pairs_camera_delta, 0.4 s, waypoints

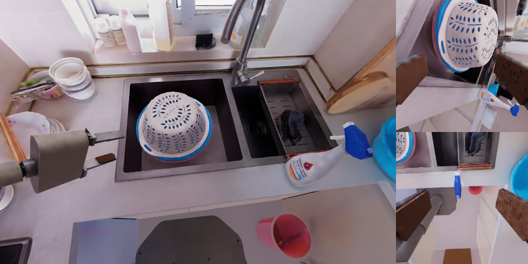R 359 -65 241, -4 47 88, 100 -6 7, 84. L -237 41 470, 54 -17 82, 49 -73 -47, 84. Camera 761, 5 -47 -88

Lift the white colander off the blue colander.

R: position x=-72 y=-38 z=+91 rotation rx=+0.7 ry=+0.3 rz=+18.8 grip=-1 | L: position x=+2 y=+1 z=-1 rotation rx=-0.1 ry=+0.2 rz=+0.2
